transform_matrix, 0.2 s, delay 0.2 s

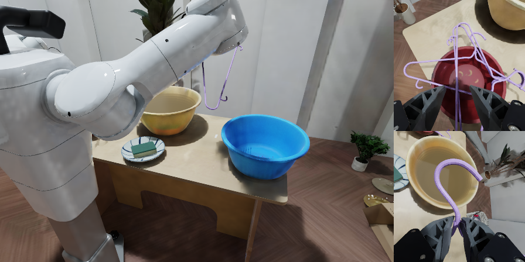R 598 -160 433, 43 41 -80, 87 2 49, 14. L 473 502 231, 37 -20 -91, -48 -88 0, 36. Camera -286 -516 637, 79 33 -51, 38 -92 0
right matrix: -0.216 0.874 0.435 0.598 0.912 0.022 0.409 -0.160 0.348 0.485 -0.802 0.433; gripper: 0.014
left matrix: 0.796 -0.479 0.370 0.473 -0.435 -0.878 -0.201 0.502 0.421 0.000 -0.907 0.231; gripper: 0.036

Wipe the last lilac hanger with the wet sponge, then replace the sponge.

right matrix: -0.168 0.823 0.542 0.619 0.873 -0.131 0.470 -0.111 0.458 0.552 -0.697 0.435; gripper: 0.000
left matrix: 0.780 -0.511 0.362 0.459 -0.466 -0.859 -0.210 0.440 0.418 -0.005 -0.908 0.231; gripper: 0.079
